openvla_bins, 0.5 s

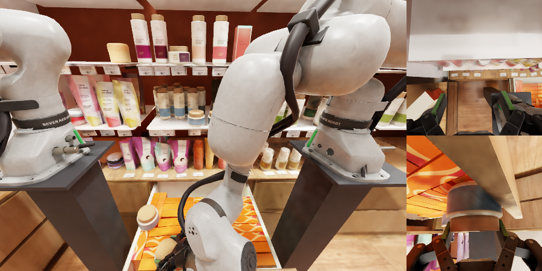R -132 402 502, -66 42 62, -47 40 -78, 76. L -699 -354 432, -1 55 84, 100 -2 3, 91. Camera 851, 1 -89 -46

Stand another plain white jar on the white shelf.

129 84 129 127 132 130 100 128 128 128 128 128 128 255
